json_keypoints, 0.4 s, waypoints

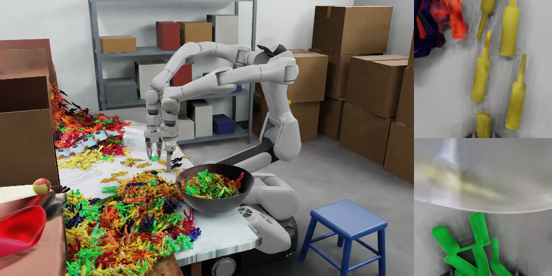R 571 -169 16, 4 8 -100, -91 41 0, 40. L 541 11 16, 5 -1 -100, -29 -96 0, 7. Camera 975 1743 833, -33 -88 -34, -94 35 0
{"right": {"points": [566.7, -178.2, 135.5, 598.3, -181.0, 16.0, 544.0, -156.4, 15.9]}, "left": {"points": [535.1, 13.0, 135.9, 537.1, -1.7, 16.0, 545.0, 24.4, 16.1]}}

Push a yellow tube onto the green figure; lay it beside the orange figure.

{"right": {"points": [565.0, -177.6, 135.6, 591.8, -178.1, 15.9, 545.6, -157.2, 16.2]}, "left": {"points": [534.3, 12.1, 135.9, 537.5, 0.6, 16.1, 543.4, 20.1, 16.1]}}
